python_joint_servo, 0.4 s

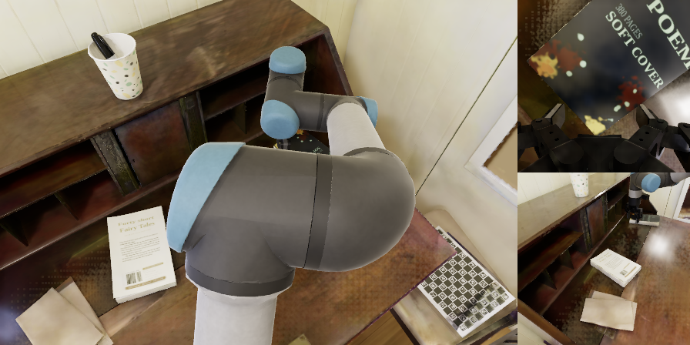R joints -222 -46 76 -120 -90 79, 639 -392 22, 0 0 -100, -86 51 0, 84. Camera 144 0 782, 49 -32 -81, -54 -84 0
arm.servo_j([-3.870, -0.802, 1.320, -2.091, -1.574, 1.374])
arm.gripper.move(0.084)

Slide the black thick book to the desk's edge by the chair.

arm.servo_j([-3.907, -0.814, 1.359, -2.116, -1.574, 1.448])
arm.gripper.move(0.085)
